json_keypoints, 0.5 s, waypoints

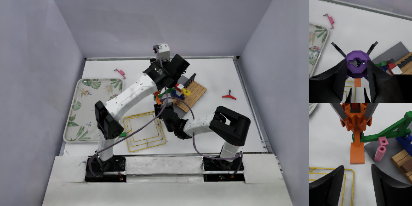R 303 16 101, 92 30 -25, 31 -95 0, 49. L 379 33 320, 88 25 -41, 28 -96 1, 35. Camera -173 54 959, 50 0 -87, -1 -100 0
{"right": {"points": [192.0, -19.6, 131.0, 292.0, 48.9, 100.9, 313.3, -16.9, 101.1]}, "left": {"points": [273.8, 2.8, 369.8, 386.6, 6.5, 320.6, 371.5, 58.9, 320.2]}}

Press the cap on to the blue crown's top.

{"right": {"points": [192.0, -19.6, 130.8, 291.9, 49.2, 100.9, 313.4, -17.1, 101.1]}, "left": {"points": [268.8, 7.1, 376.1, 377.7, 28.4, 329.3, 372.0, 47.6, 329.0]}}
